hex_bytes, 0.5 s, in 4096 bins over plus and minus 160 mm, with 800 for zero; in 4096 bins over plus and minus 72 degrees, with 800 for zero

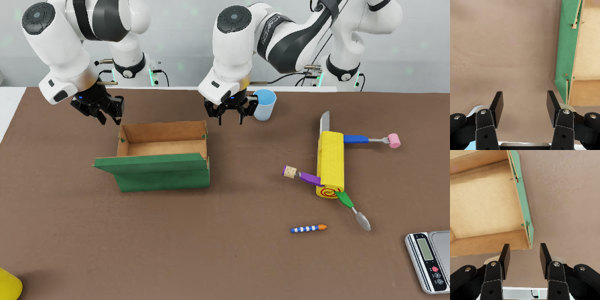R -311 724 634, 13 99 11, -98 11 14, 40. L 17 743 650, -1 100 9, -100 0 -4, 55. Camera 896, 0 81 59, 100 0 0

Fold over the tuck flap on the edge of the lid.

8C57BF6B68A37D68EB89A8B153D73280280F84535F
